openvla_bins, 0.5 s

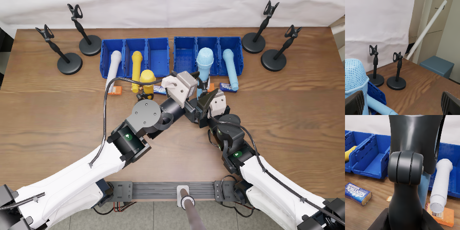R 108 -56 666, -31 -78 55, 95 -31 8, 24. L 83 -79 487, 77 -62 16, 62 67 -39, 66. Camera 791, -1 -30 -95

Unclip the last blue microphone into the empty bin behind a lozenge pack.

167 130 126 127 122 108 0 134 128 162 141 141 126 179
